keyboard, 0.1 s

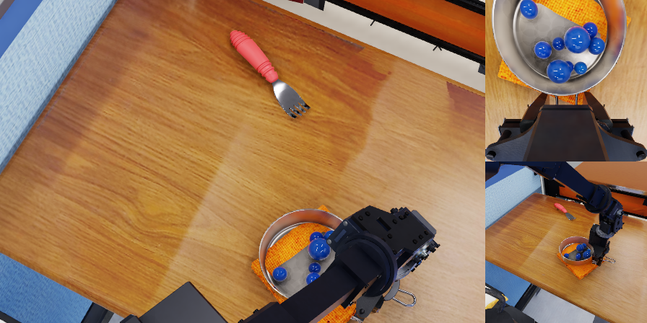R 134 748 203, 0 100 1, 47 -1 88, 38. Camera 779, 0 91 42, 100 0 0

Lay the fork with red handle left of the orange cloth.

> d2 r9
